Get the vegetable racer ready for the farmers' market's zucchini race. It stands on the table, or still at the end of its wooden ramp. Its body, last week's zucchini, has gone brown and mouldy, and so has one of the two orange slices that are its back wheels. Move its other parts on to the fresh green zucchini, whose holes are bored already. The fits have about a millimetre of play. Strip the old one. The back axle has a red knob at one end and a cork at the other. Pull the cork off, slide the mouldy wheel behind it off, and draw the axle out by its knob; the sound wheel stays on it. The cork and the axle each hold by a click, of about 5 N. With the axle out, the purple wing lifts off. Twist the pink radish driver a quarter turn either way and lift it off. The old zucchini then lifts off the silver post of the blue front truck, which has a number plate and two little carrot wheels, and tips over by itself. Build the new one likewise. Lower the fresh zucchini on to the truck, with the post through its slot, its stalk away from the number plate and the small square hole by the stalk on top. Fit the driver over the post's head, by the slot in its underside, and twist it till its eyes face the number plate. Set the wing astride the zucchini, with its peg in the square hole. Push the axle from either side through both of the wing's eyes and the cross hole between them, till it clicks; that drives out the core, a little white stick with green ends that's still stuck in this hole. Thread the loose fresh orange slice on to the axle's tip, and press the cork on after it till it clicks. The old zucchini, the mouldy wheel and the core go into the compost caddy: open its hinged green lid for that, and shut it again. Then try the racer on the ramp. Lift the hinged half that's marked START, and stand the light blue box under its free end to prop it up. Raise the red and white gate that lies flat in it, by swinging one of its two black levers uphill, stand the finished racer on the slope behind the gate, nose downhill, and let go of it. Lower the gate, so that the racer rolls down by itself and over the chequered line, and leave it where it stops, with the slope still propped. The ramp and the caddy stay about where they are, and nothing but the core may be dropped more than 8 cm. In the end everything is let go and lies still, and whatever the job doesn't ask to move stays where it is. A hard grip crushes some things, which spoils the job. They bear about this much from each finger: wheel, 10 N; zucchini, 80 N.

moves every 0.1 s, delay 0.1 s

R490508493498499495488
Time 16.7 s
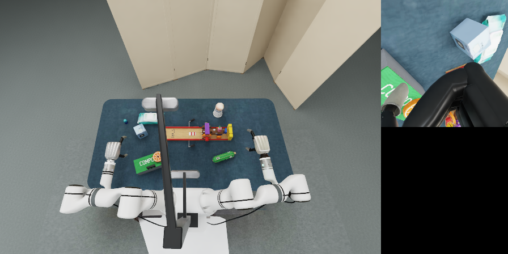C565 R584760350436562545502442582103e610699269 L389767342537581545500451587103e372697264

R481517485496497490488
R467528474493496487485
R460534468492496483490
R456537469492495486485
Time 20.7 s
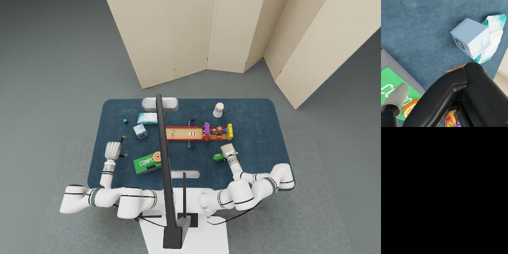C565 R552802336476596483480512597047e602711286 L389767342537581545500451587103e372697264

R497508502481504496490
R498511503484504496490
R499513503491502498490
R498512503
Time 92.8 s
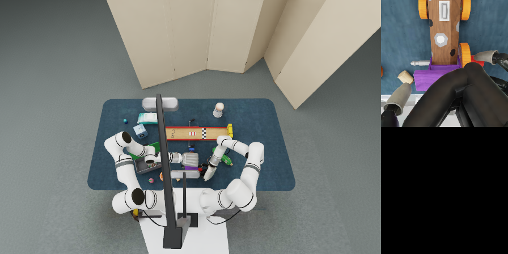C565 R510807313457579543503549413022e577717312 L494787314499598479600501499096e416686321

R497500501 L500513498
R498500501 L500507500500499500471
R498500501 L500502500500499500471
R498500502 L500500500500500500488
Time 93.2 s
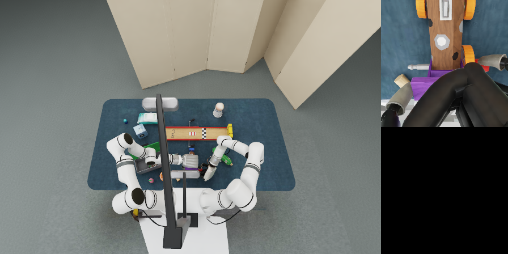C565 R510807313457579543503549413022e577717312 L494791313499598479600501500087e416691321

R498500501 L501500500500500500488
R498500501 L501500501500500500488
R498500501
R498500501
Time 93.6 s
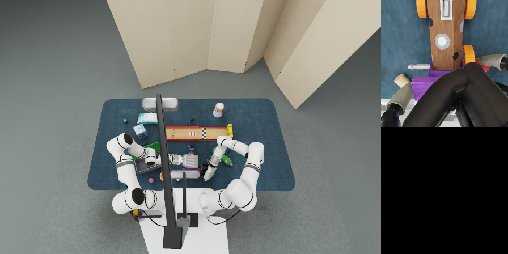C565 R510807313457579543503549413022e577717312 L494791313499598479600501500087e416691321

R498500501
R498500501
R498500501
R498500501
R498500501
R498500501
R498500501
R498500501
R498500501
R498500501
R498500501
R506500501
R515500501
R525500501
R530500500
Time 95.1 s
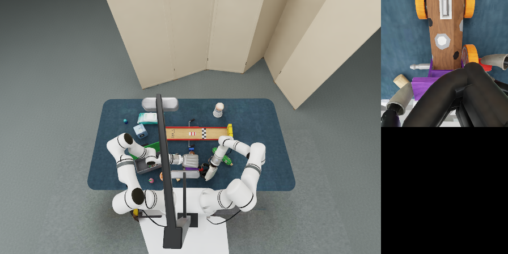C565 R513807314456578544502550413022e579716310 L495791314499598479600501500087e416691321

R532500500 L498501499
R532500499
R532501499
R532501500
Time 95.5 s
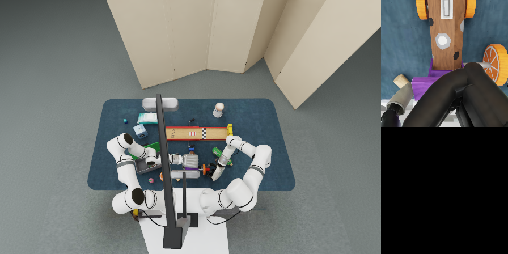C565 R524807314455578544502550414022e585715307 L495791314499598479600501500087e416691321

R530501500
R528501499
R518501499
R509501500
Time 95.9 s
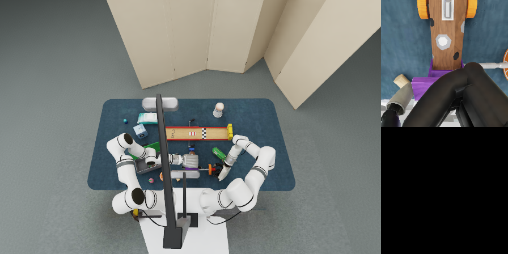C565 R533807314456578544502550413022e588714305 L494792314499598479600501500087e416691321

R504500500
R504500500
R503500500
R503500500
R503500500
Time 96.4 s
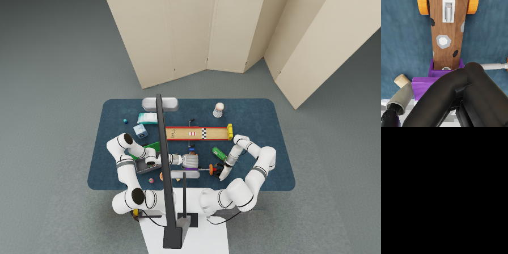C565 R534807314456578544502550413022e588713305 L494792313499598479600501500087e416691321

R502500500
hold
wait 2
R507490498501499498490
R513479496501497496490
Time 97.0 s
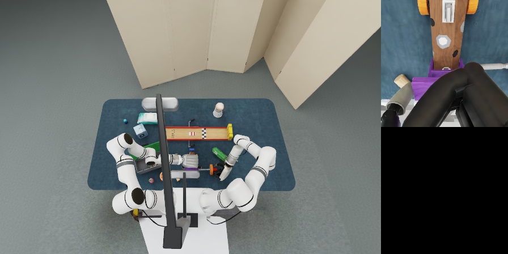C565 R536807314457579544503550413022e589712304 L494792313499598479600501500087e416691321

R529473492502493493490
R543473489502490490490
R553483487502489487490
R553491485502490487490
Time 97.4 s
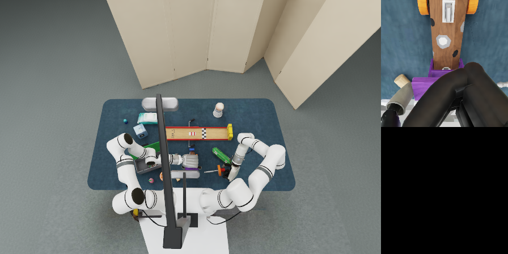C565 R550798311463583542519551416022e595701303 L494792313499598479600501500087e416691321

R547500486501491489490
R541507488501492490490
R530513490501494493490
R522516492501495495490
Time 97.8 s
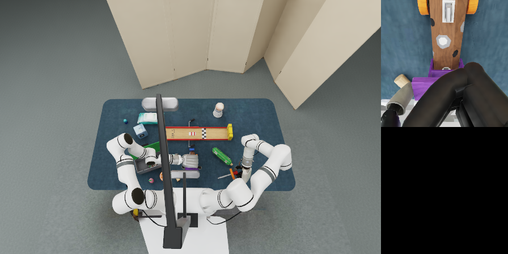C565 R570799306473588540538548421022e597695301 L494792313499598479600501500087e416691321

R510516495500497498490
R502515498
R497509499
R496503499
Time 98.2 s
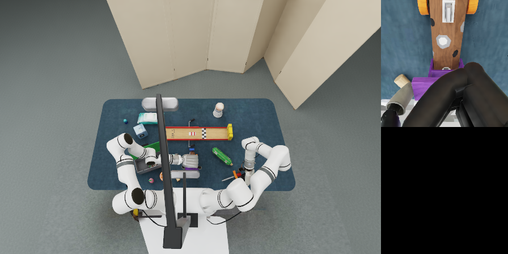C565 R575805305475588539543547422022e597697301 L494792313499598479600501500087e416691321

R496500499
R496500499
R496500499500500501525
R496500499500500501525
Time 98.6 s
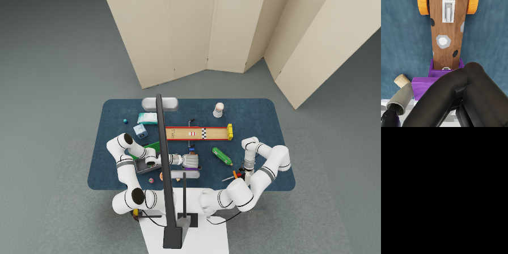C565 R575805305475588539543547422023e597698301 L494792313499598479600501500087e416691321

R497500499500500501514
R498500499500500500505
hold
hold
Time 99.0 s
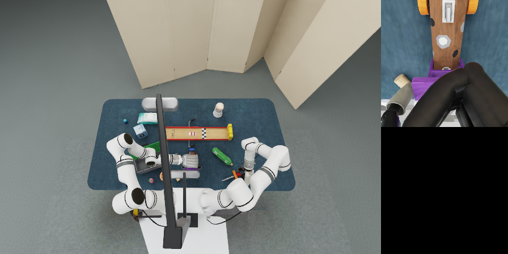C565 R575805304475588539542547422035e597697301 L494792313499598479600501500087e416691321

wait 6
R504487494
R508473488
R499460498498515500500
R487453511497529499500
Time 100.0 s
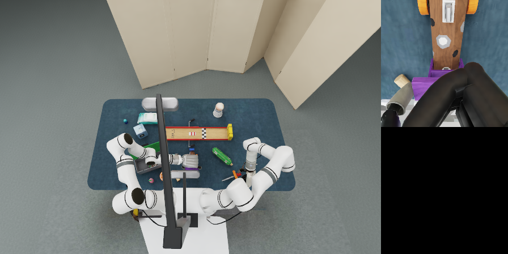C565 R575798302476589540540546421035e599692299 L494792313499598479600501500087e416691321

R473464525498535500510
R468477532498537500510
R463489537498537501514
R461497539497537501512
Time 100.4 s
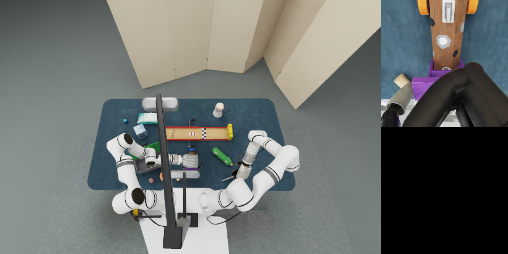C565 R565785311500591542495542410043e600687298 L494792313499598479600501500087e416691321

R462508540498535501514
R464514540498533501510
R472521535499528500506
R477525531499523501500
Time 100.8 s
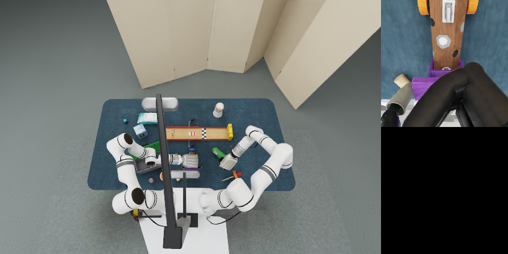C565 R551789327520592533451539422055e597693302 L494792313499598479600501500087e416691321

R487526521499515501500
R494524514500509500500
R498514506500504500500
R500505502
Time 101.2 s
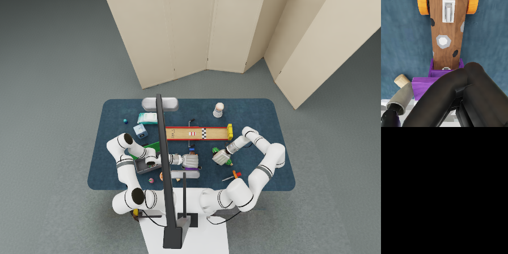C565 R546798335526592528437538433055e593700305 L494792313499598479600501500087e416691321

R501500501
R501500500
hold
hold
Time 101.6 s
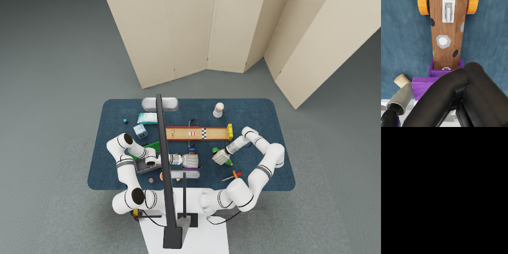C565 R546799335526592528436538433055e593702305 L494792313499598479600501500087e416691321

R502508502
R505515504
R505519505
R505519504
R504515503
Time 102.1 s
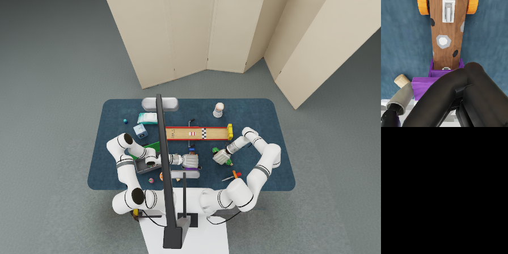C565 R547805337526592528436538433055e591706306 L494792313499598479600501500087e416691321

R504512502
R502507501499500499470
R500502499499500499470
R500500500500500500486
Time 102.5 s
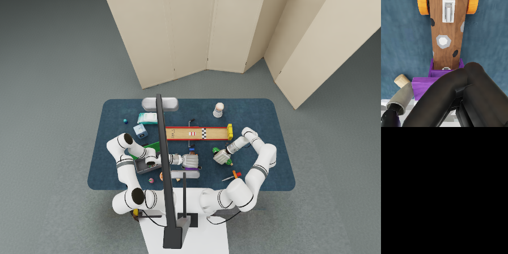C565 R548809338526592528436538433048e588709307 L494792313499598479600501500087e416691321

R500500500500500500486
R500500500500500500486
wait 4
R499488499499502501490
R498476498499504503490
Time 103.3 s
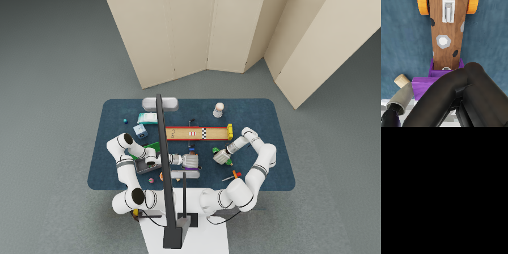C565 R548808338526593527436538433048e589709306 L494792313499598479600501500087e416691321

R492473493498513511490
R487476486496521517490
R485483481494525520490
R483488482494527521490
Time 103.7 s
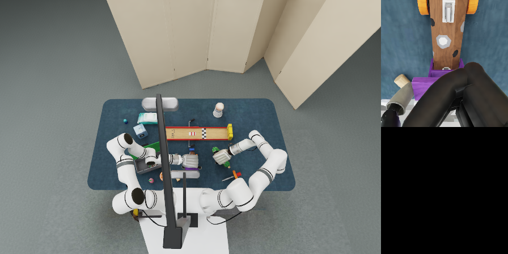C565 R544799334515597518418522447048e597708297 L494792313499598479600501500087e416691321

R482495481494528521490
R480499479494527522490
R480503479494526521490
R480506481493525520490
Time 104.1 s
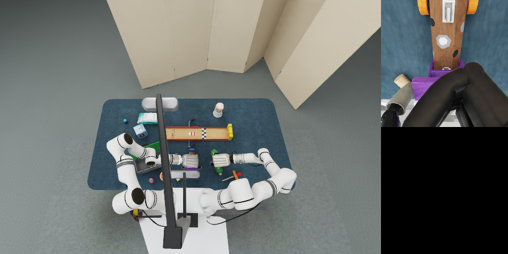C565 R537797325490599509402492482048e603717276 L494792313499598479600501500087e416691321

R482510484494522518490
R485513486495520516490
R488516488496516513490
R489519489497513511490
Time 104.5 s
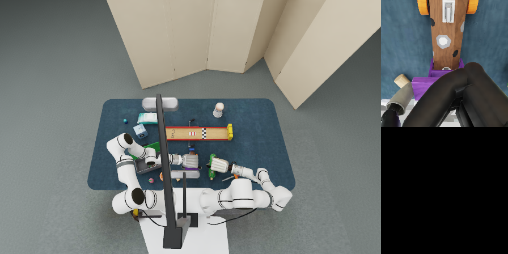C565 R531802319469595508406469512048e597729260 L494792313499598479600501500087e416691321

R493517494498507506490
R496514498499502503490
R498506501
R498501501
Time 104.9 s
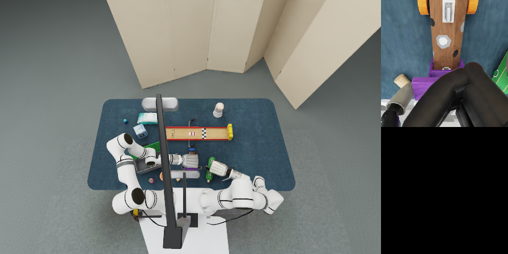C565 R529809316463593508410462521048e591736257 L494792313499598479600501500087e416691321

R499499501500500500520
R499499501500500500520
R500499501500500500510
R501500501500500500505
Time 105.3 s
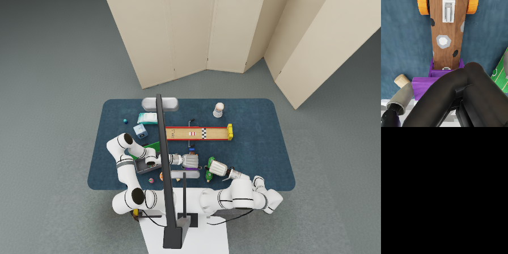C565 R529809317463592508410462521055e590737258 L494792313499598479600501500087e416691321

hold
hold
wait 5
R505487498 L501485500
R510474497 L501470500
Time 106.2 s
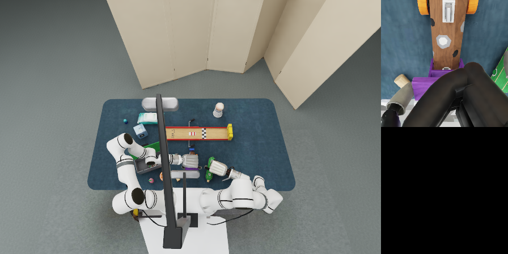C565 R529808317463592508410462521055e591735257 L494791313499598479600501500087e417690321

R519460503498504498500 L523464496500505500490
R525451509495508495500 L543467490501510500490
R527451518494512493500 L554480485501513499490
R526457523492514492500 L553496485500512500490
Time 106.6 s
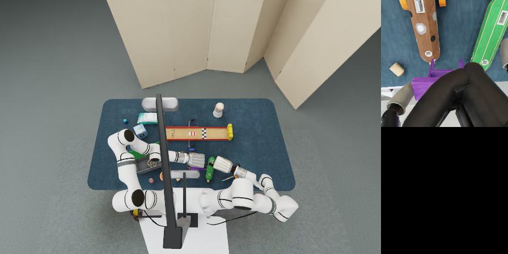C565 R536791319466594506411466530055e600722249 L506777311498598479600500491087e423680322

R523466525492514492500 L544511487501511500490
R520472524493513492500 L536517488501509499490
R516478518494510493500 L521521492501505500490
R513482514495508495500 L511520495501503500490
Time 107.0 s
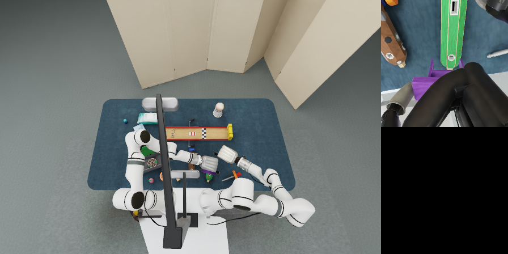C565 R544777329475597500416479550055e607706246 L522781306496598480598500478087e439684324

R507491508498504497500e502490501 L504512498
R502497503 L501504499
hold
hold
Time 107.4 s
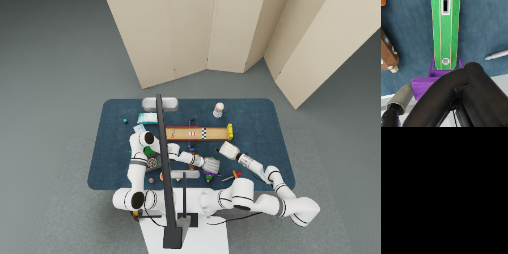C565 R547773332479598498418483554055e608701247 L524785305495598481597500477087e442689324

hold
L500507500
L500513500
L499516499
L499515500
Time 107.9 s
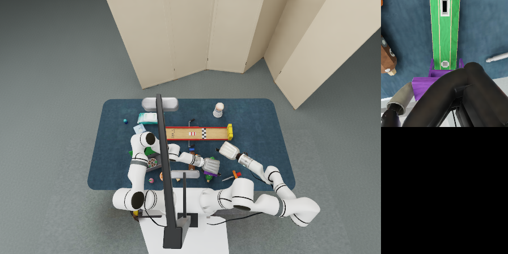C565 R547773332479598498418483554055e608701247 L525788305495598481597500477087e442691324

L499515500
L498519499
L500500500500500500490
L500500500
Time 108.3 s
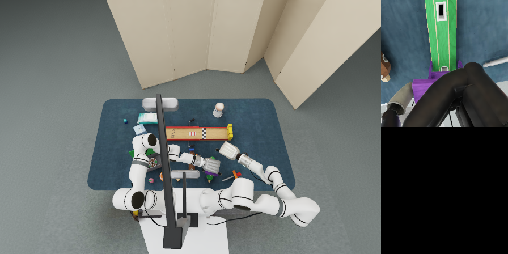C565 R547773332479598498418483555055e608701247 L526791306497598481597498477088e443694324

L504497504
L500503501
L498503499
L498503499
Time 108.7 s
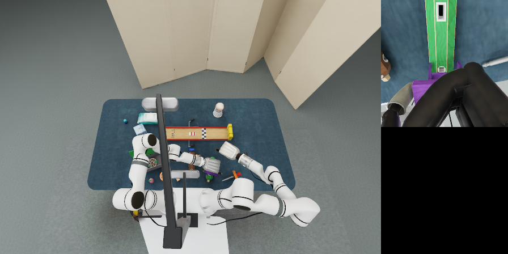C565 R547773332479598498418483555056e608701247 L527790307498598480597497477087e443694324

L496497497498500501490
L493491496496500502490
L494488497491501503490
L495489498486501503490
L496494501486502503490
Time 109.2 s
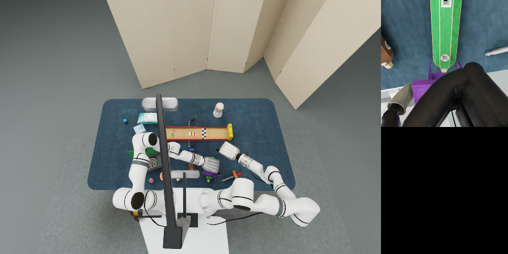C565 R547773332479598498418483555056e608701247 L524787304495594467598498479087e446690323

L497496500485502504490
L498499498486502504490
L498500497487502503490
L498501497493501502490
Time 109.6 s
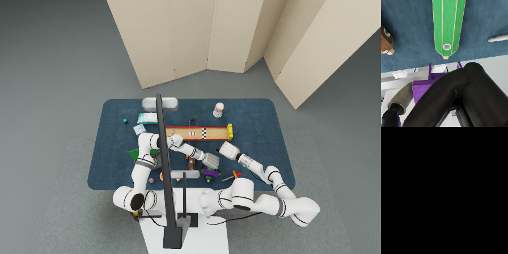C565 R547773332479598498418483555056e608701247 L524785305490584447598498479087e453690322

L499501498
hold
hold
hold
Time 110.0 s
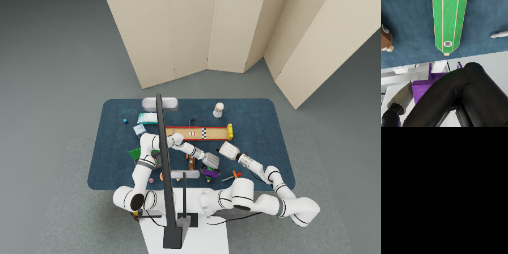C565 R547773332479598498418483555056e608701247 L523785304489582444598498479087e454691321

L500501500507500497490
L500501501514500494490
L500500502515499494490
L501500504516498494490
L500502503516498494490
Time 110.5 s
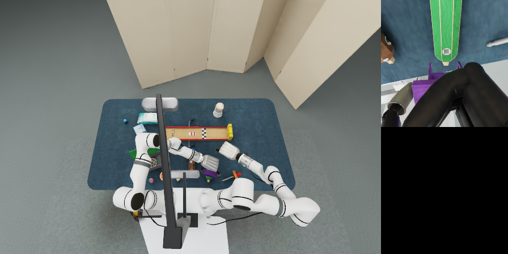C565 R547773332479598498418483555056e608701247 L523786305495593463597495475087e447690323

L500503503515497494490
L500507502511497495490
L500509500507498496490
L499506499503499498490
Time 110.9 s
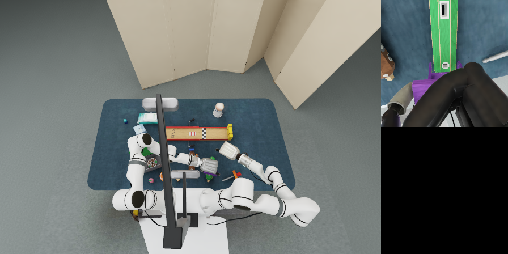C565 R547773332479598498418483555056e608701247 L524788306504599485597492475087e437695324

L500501498
L501500500
hold
hold
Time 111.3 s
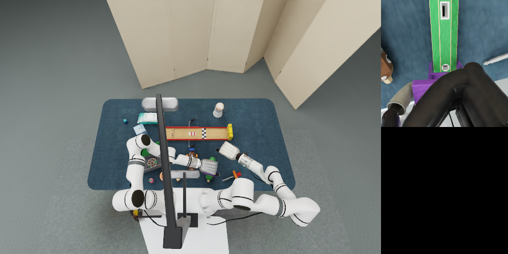C565 R547773332479598498418483555056e608701247 L524789306505599486597492476087e435698324

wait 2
L500501501
L501501501500499499490
L501505501
L501509500
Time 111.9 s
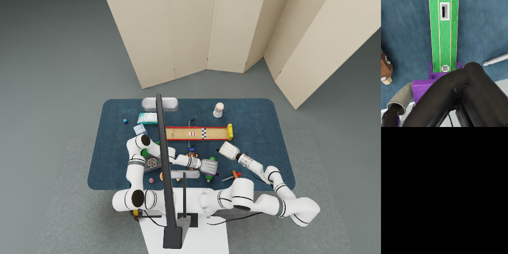C565 R547773332479598498418483555056e608701247 L524790306506599486597491476087e435699324

L500510501
L499510500
L500510500
L500511500
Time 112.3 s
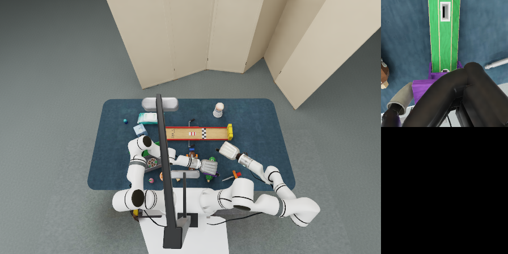C565 R547773332479598498418483555056e608701247 L524793306506599486597491477087e436702323

L500511500
L499510500
L499506499
L500503500
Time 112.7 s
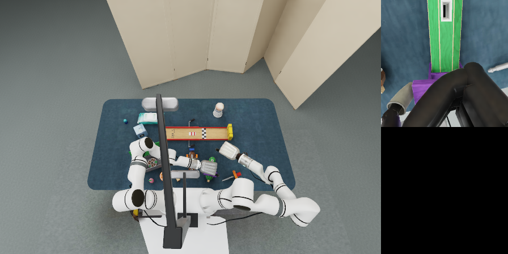C565 R547773332479598498418483555056e608701247 L524797306506599486597491477087e437705322

hold
hold
hold
hold
R486502505497496497500 L500500500500500500521
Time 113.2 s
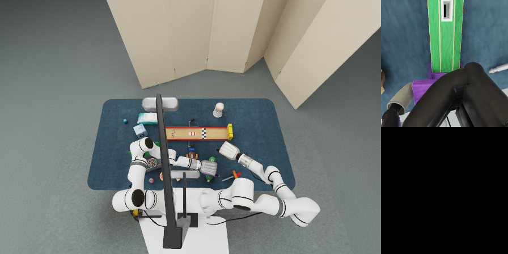C565 R547773332479598498418483555056e608701249 L524798306506599486597491477087e437706322

R472505511494492494500 L500500500500500500521
R454505519493486491500 L500500500500500500510
R445506524492484489500
R439506527492483488496
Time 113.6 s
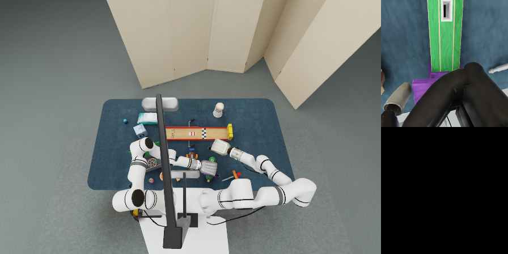C565 R533775337488598486411495545056e608696270 L524798306506599486597490477096e437705322

R439508527492482488500
R443511526493483488500 L498485503
R445513523493484489500 L498469505
R452517516493486491500 L487461520502494509493
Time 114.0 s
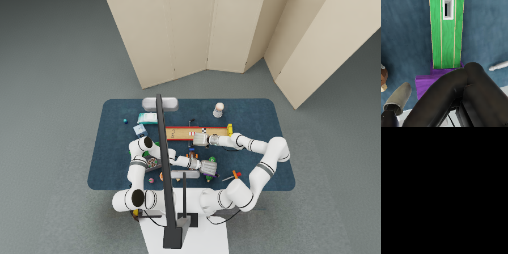C565 R509779347508596473404514523056e589686309 L523794306506599486597491477096e436701323

R459519513494488493500 L474462531504489518493
R473521505496491495500e459515518 L463484537505485523477
R483520500498494496500e475519509 L459507536505483525479
R494513499499496498500 L461522529503485522484
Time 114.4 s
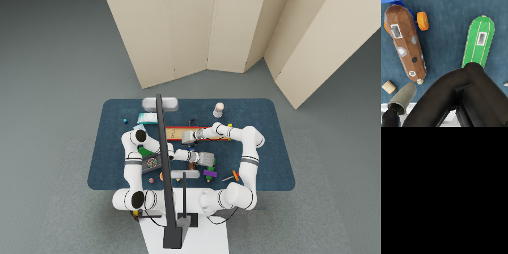C565 R494787351520592467403524509056e566686323 L512784318483598492598516491077e436681323

R497503501 L471524523504489516491
L479524512502494510500
L484522505501497506500
L491512503
